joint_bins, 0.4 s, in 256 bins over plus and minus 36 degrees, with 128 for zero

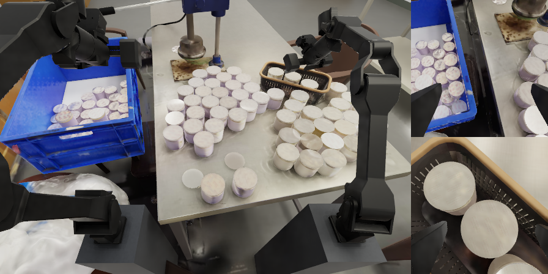R joints -5 142 134 -54 -12 -17, 589 -317 91, 47 17 -87, 27 -96 -4, 85. L joints 0 71 73 -44 -1 0, 353 301 270, 75 1 -67, 1 -100 -1, 86. Camera -139 55 552, 63 0 -77, 0 -100 -1

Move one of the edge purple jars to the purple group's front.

154 111 104 133 132 135 254 128 128 128 128 128 128 255
